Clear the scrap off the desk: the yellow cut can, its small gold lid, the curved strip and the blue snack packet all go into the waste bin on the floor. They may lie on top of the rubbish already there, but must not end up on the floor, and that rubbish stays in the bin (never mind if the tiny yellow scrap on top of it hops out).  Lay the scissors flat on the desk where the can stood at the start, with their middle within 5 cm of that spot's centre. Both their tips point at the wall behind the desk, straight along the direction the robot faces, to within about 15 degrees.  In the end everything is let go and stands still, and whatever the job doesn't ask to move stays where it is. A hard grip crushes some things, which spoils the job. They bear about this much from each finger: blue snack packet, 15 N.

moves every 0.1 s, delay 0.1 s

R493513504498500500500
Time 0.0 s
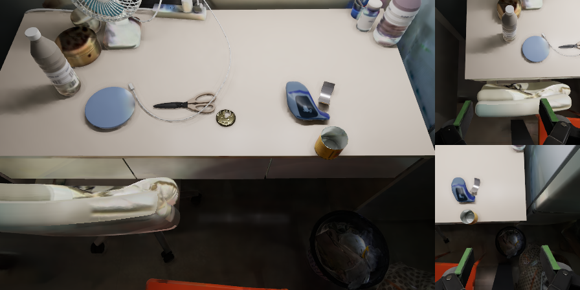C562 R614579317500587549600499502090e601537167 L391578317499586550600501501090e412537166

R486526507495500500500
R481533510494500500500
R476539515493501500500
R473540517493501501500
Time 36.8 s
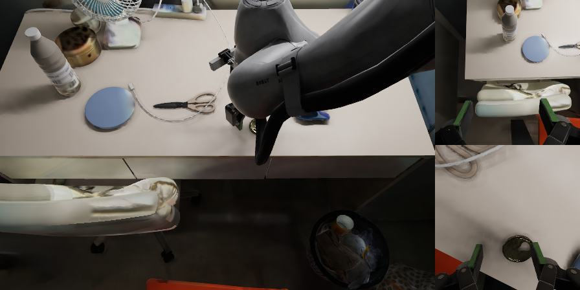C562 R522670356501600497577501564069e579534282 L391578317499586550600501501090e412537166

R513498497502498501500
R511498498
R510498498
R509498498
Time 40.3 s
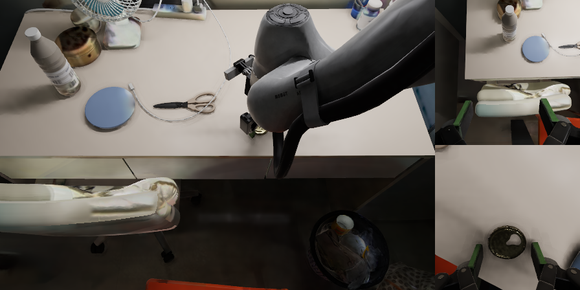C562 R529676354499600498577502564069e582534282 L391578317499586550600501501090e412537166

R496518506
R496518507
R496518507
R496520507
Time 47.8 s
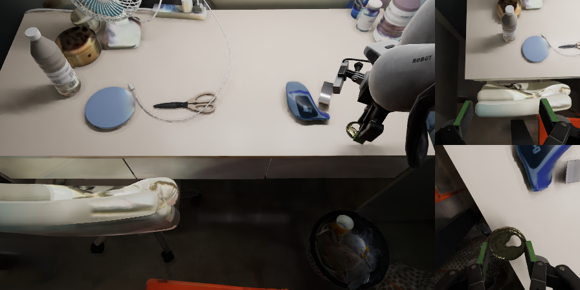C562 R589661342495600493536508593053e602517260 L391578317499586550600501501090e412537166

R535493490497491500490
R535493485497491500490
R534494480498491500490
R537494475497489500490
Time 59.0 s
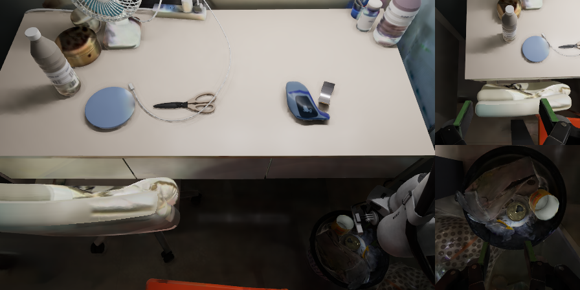C562 R624752301499599486498514599052e621583306 L391578317499586550600501501090e412537166

R496416501500507500500
R498413500499504500500
R500411500
R500411500
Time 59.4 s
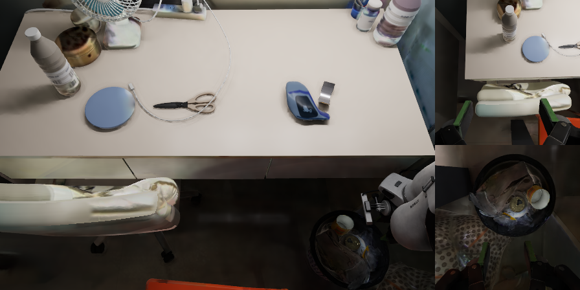C562 R623729301499599486504514599052e620560300 L391578317499586550600501501090e412537166

R501410501
R501411502
R502411503
R504410504
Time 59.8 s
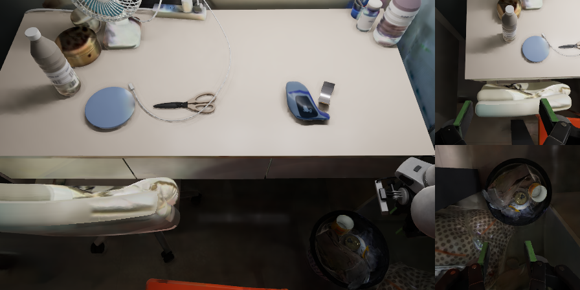C562 R622705300498599484506516599052e618536283 L391578317499586550600501501090e412537166

R506410504
R509410505503498500500
R510410505503498500500
R505417513503501499500
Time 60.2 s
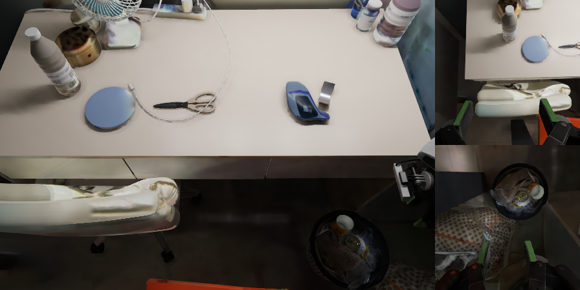C562 R621682300497599484506516598052e613518259 L391578317499586550600501501090e412537166

R499424522503503499500
R492444531504511499500
R488461538505517499500
R483478545505522500500
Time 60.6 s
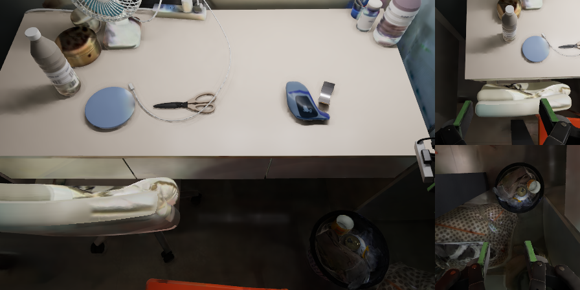C562 R621664303499599485516515598052e600511240 L391578317499586550600501501090e412537166

R478489552504525501500
R475494558504526502500
R472498562504526503500
R471501565503527504500
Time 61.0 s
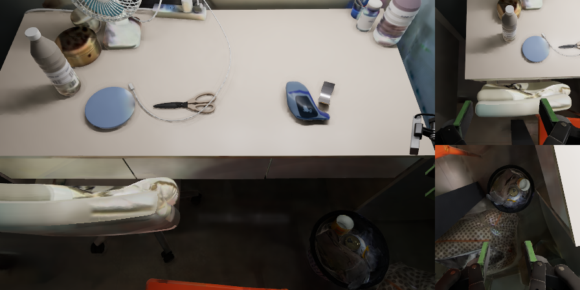C562 R616661311499599489541510591052e599511240 L391578317499586550600501501090e412537166

R470504566503527504500
R470505567504527504500
R471505568504527503500
R473505568504526502500
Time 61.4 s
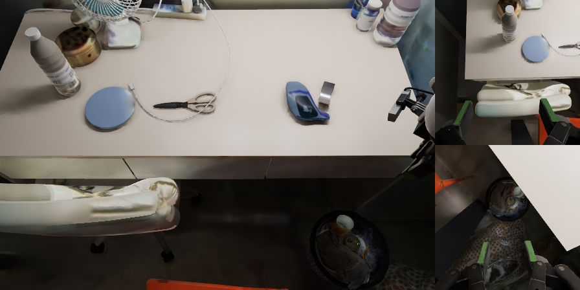C562 R608661323497600492565508576052e601512247 L391578317499586550600501501090e412537166

R473505568504526501500
R473505568504526501500
R474505568504527501500
R475505568504527502500
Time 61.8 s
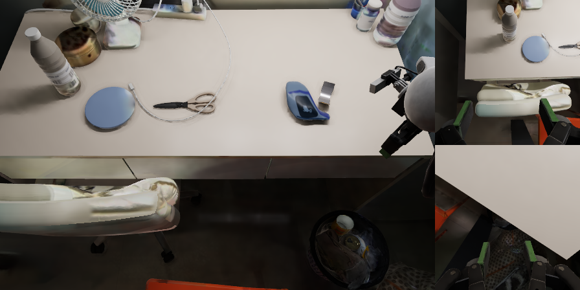C562 R600662335497600494583505555052e604515255 L391578317499586550600501501090e412537166

R477506568504527502500
R477506568503526501500
R477506568503526501500
R477507567502526501500
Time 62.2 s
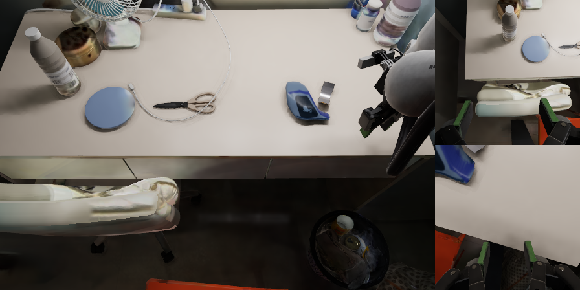C562 R593662348498600498595503530052e605518263 L391578317499586550600501501090e412537166

R477507566502527501500
R478507565501527500500
R479506564500527500500
R486505552500519500500
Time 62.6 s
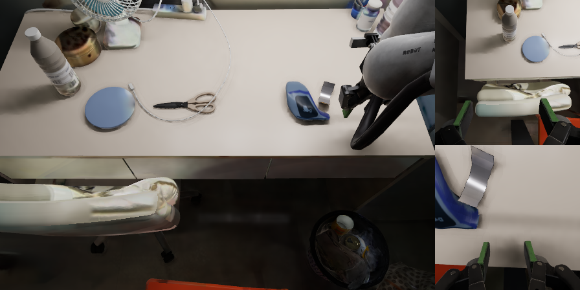C562 R585663360499600500600501502052e603523271 L391578317499586550600501501090e412537166

R487505550500517500500
R490506547500516500500
R490505545500516500500
R492505539500511500500
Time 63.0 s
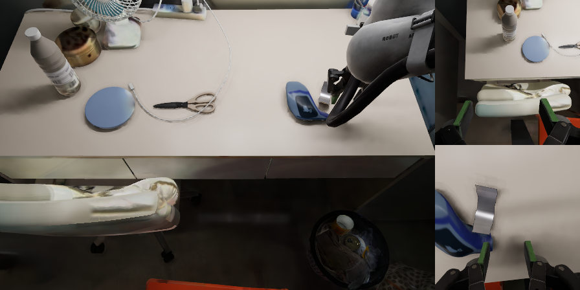C562 R581664368499600499599500484052e601526277 L391578317499586550600501501090e412537166

R493505536500509500500
R494505534500508500500
R495504533501508500500
R496504532501508500500
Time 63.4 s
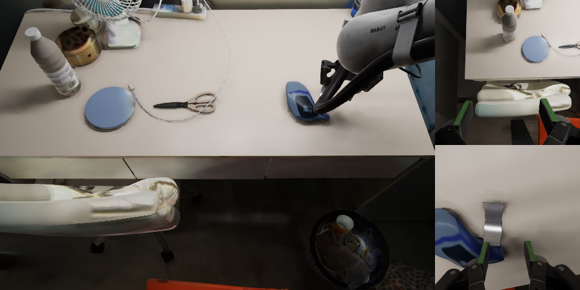C562 R579664373500600499597500475052e599529280 L391578317499586550600501501090e412537166

R496504531501507500500
R497504529500506500500
R497504529500506500500
R497504529500505501500
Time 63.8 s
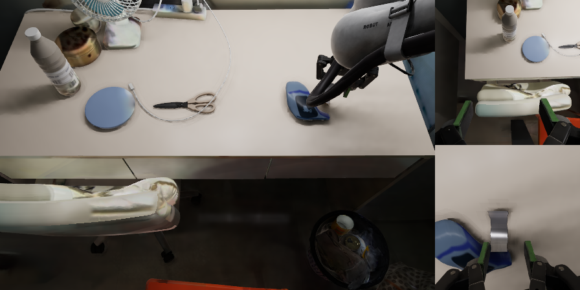C562 R577664376501600499595499469052e598530282 L391578317499586550600501501090e412537166

R498504526501504501500
R499504523
R500504521
R501503520
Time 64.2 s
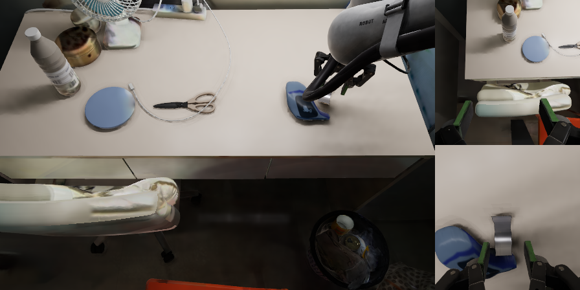C562 R576664377501600499594499466052e598532284 L391578317499586550600501501090e412537166

R501503520
R500502519
R500500516
R499497512
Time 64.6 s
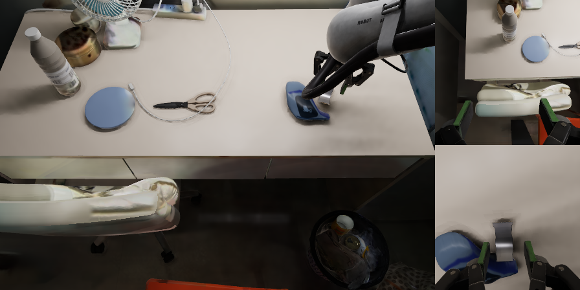C562 R577666380500600499594499465052e598533285 L391578317499586550600501501090e412537166

R500496507
R500495503
R500496499
R500497497
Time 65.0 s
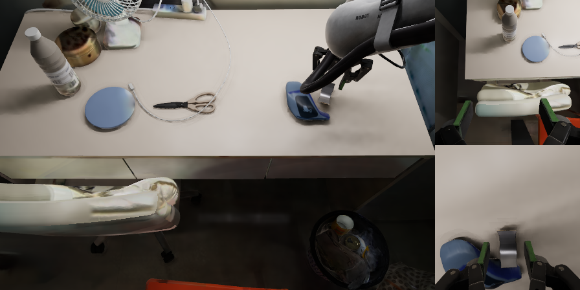C562 R576666383500600500594500465052e598535287 L391578317499586550600501501090e412537166

R500498497
R500498497
R500498497
R500498497
R500498497
R500498497
R500498497
R500498497
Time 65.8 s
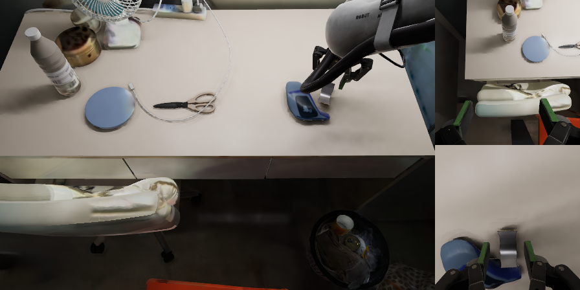C562 R576666383500600500594500466052e598535286 L391578317499586550600501501090e412537166

R500499497
R500499497
hold
hold
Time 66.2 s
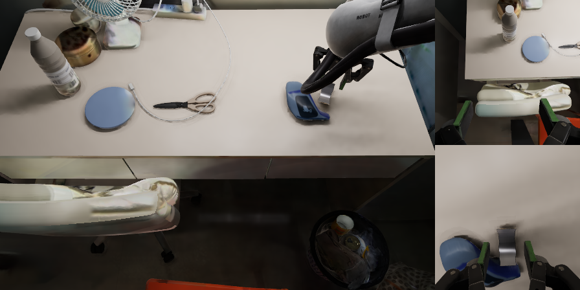C562 R577665382500600500594500466052e598534286 L391578317499586550600501501090e412537166

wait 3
R499503503
R499506504
R499508506
R499510507
R499513507
R499515507
R499518507
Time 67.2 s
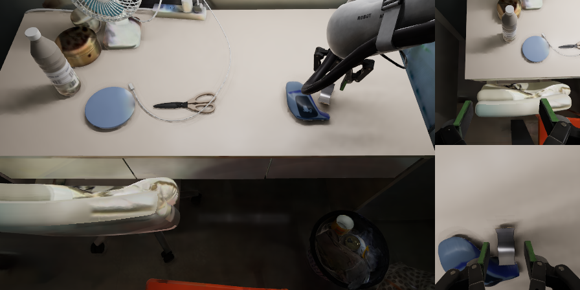C562 R577666382500600499594499466052e598534286 L391578317499586550600501501090e412537166

R499519508
R499519509
R499519510
R500517510
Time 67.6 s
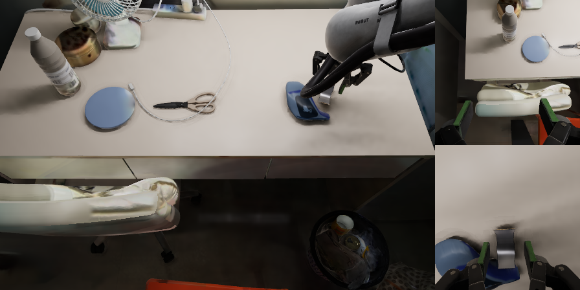C562 R577669381500600499594500466052e598535287 L391578317499586550600501501090e412537166

R500517511
R501517511
R501517511
R501515511
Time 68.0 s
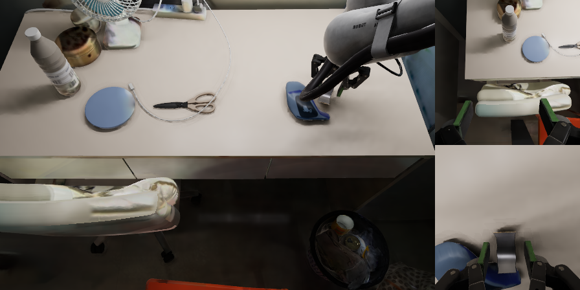C562 R576671381499600498594500466052e598536288 L391578317499586550600501501090e412537166

R501513511
R501510512
R501509512
R501508511
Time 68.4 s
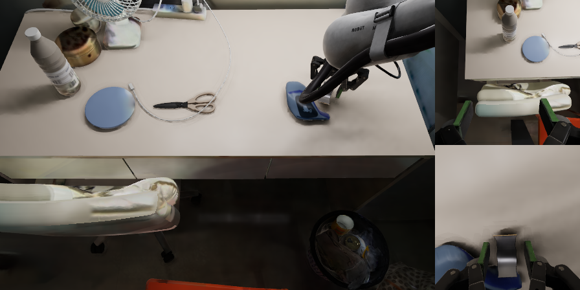C562 R576673381499600499594501465052e598538289 L391578317499586550600501501090e412537166

R501506508
R500504505
R499501503
hold
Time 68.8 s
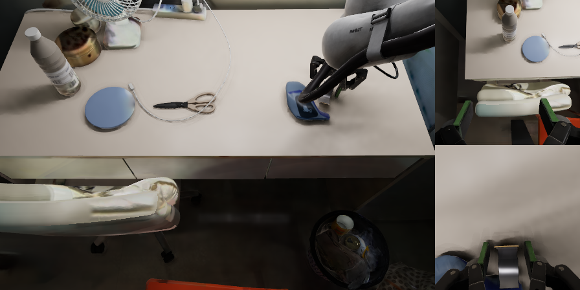C562 R577675384499600500594501465052e598539291 L391578317499586550600501501090e412537166

R500498499
R501498498
R502498498
R502498498
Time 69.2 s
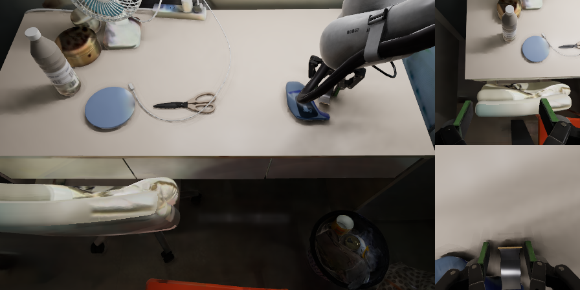C562 R576675384500600500594500466052e598540291 L391578317499586550600501501090e412537166

R501498497
R501498497
R501498497
R501498497
R501498497
R501498497
R501498497
R501498497
R501498497
R500499497
R500499498
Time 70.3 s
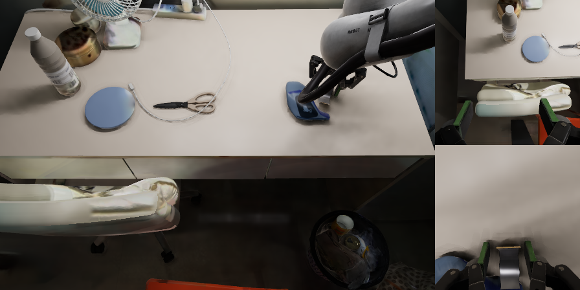C562 R577674384500600500594500466052e598539291 L391578317499586550600501501090e412537166

hold
hold
hold
hold
R500501500499500500463
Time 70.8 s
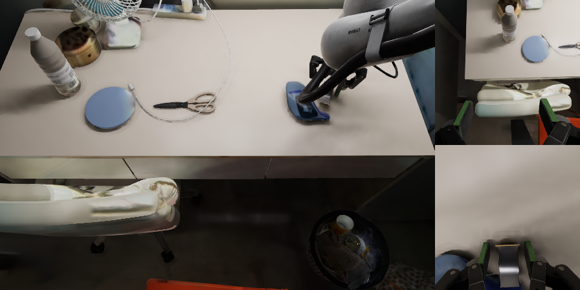C562 R577674383500600500594500466052e598539290 L391578317499586550600501501090e412537166

R500501500499500500463
R500501501499500500464
R500500502500500500481
R500500502500500500486
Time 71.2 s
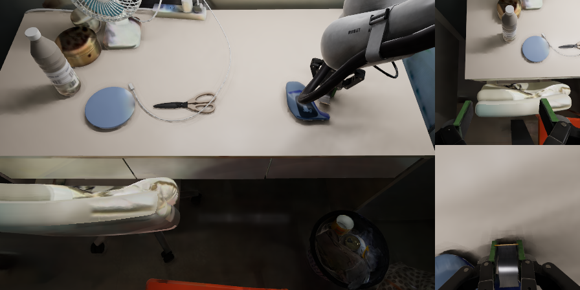C562 R577674383500600499594500466029e598539290 L391578317499586550600501501090e412537166

R500500502500500500486
R499500502500500500486
R499500502
R499500502
R499500502
hold
R499479501
R499457501
R499458500
R498467498
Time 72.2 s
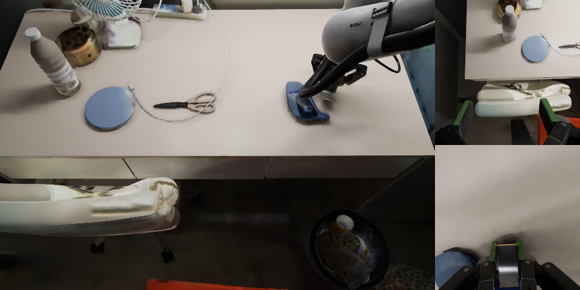C562 R577667385501600499594499466029e598537289 L391578317499586550600501501090e412537166

R498483495
R497496494
R497503493
R497503494
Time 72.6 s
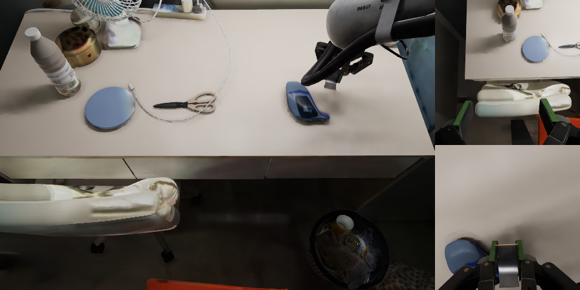C562 R577663384502600499594498466029e598534286 L391578317499586550600501501090e412537166

R497501497
R498499500
R498498502
R499498502
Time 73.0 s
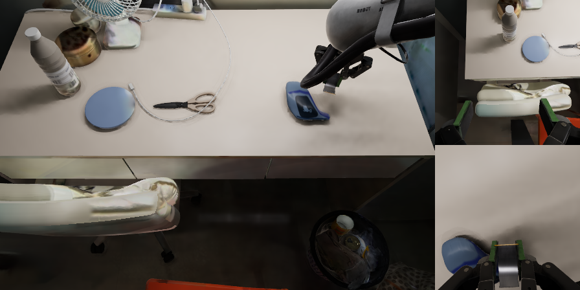C562 R577664383501600499594499465029e598534286 L391578317499586550600501501090e412537166

R500498501
hold
hold
hold
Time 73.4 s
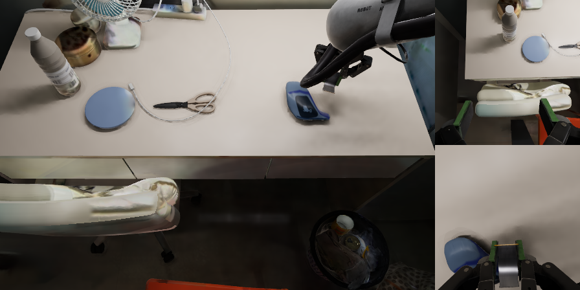C562 R577663384500600499594500465029e598534286 L391578317499586550600501501090e412537166

hold
hold
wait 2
R504500494500494501490
R508499488500488501490
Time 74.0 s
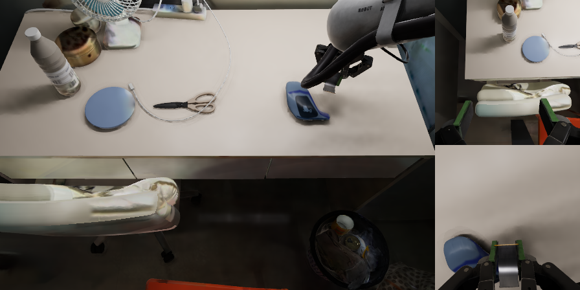C562 R577663383500600499594500467029e598533285 L391578317499586550600501501090e412537166

R514498480500481502490
R517496474501478502490
R518495470501476502490
R518494468501475502490
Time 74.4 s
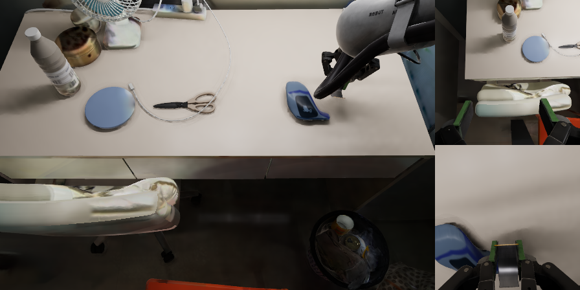C562 R582663378498600500599502487029e601531282 L391578317499586550600501501090e412537166

R517494467500474501490
R517494468500474501490
R516494469500474502490
R516495470500474502490
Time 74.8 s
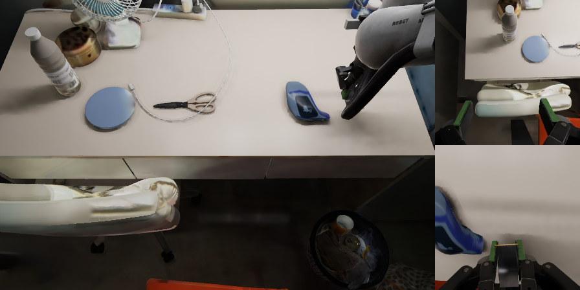C562 R587662369496600499599504515029e605526277 L391578317499586550600501501090e412537166

R517495470500474502490
R517495470500474502490
R517494470500474502490
R516494471501474502490
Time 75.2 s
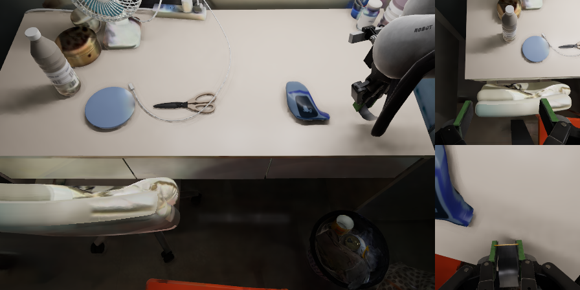C562 R593662360494600497591507541029e607523271 L391578317499586550600501501090e412537166

R516493471501474502490
R516493472500474502490
R516493472500474501490
R517493472500474501490
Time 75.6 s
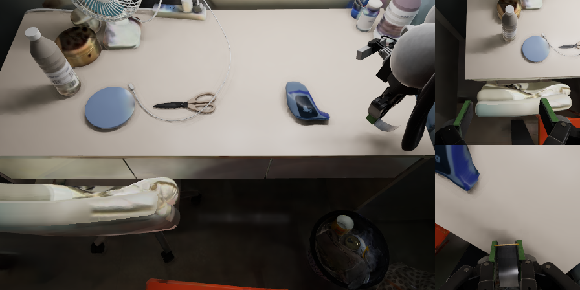C562 R599661352493600495576509565029e608519266 L391578317499586550600501501090e412537166

R516493472499474501490
R516492471499474501490
R516492471499474501490
R515492470498474501490
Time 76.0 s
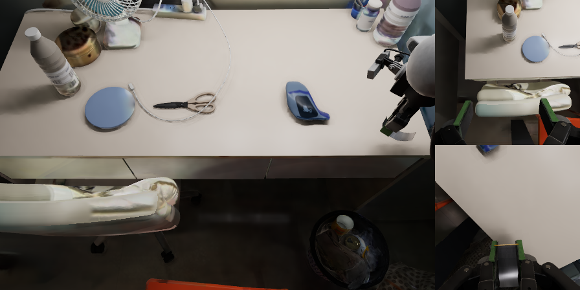C562 R605661344493600493555510583029e608517260 L391578317499586550600501501090e412537166

R516493464498478500490
R517494459498481500490
R518495455498484500490
R518496454498485499490
